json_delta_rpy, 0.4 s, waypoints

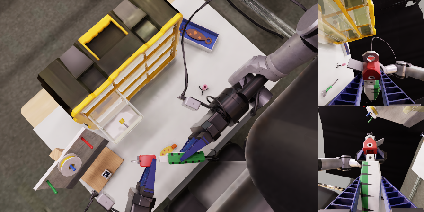R 148 32 252, 7 99 11, 19 10 -98, 42. L 193 94 268, 53 -85 3, -21 -10 97, 35. Camera 178 82 1016, 14 -14 -98, -71 -71 0

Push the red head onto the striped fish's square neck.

{"right": {"position": {"x": 0.4, "y": 0.2, "z": 0.2}, "rotation": {"roll": 0.0, "pitch": -0.6, "yaw": 0.1}, "grip": 0.00}, "left": {"position": {"x": -4.6, "y": -7.5, "z": -2.5}, "rotation": {"roll": 0.1, "pitch": 0.0, "yaw": 0.0}, "grip": 0.00}}
